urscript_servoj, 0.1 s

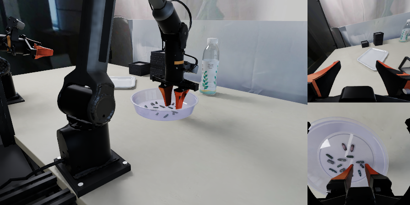R joints 16 110 -64 0 49 8, 336 -245 34, 0 0 -100, 2 -100 0, 37. L joints -2 0 -1 3 16 6, 170 294 177, 98 3 -21, -1 -98 -17, 100. Camera -194 -637 289, 69 63 -36, 67 -74 0
servoj([0.2757, 1.9213, -1.1230, -0.0011, 0.8619, 0.1380]) # right
rq_move(160) # right
servoj([-0.0294, 0.0054, -0.0132, 0.0494, 0.2742, 0.1041]) # left
rq_move(0) # left

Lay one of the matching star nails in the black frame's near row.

servoj([0.2744, 1.9311, -1.1201, -0.0010, 0.8489, 0.1446]) # right
rq_move(158) # right
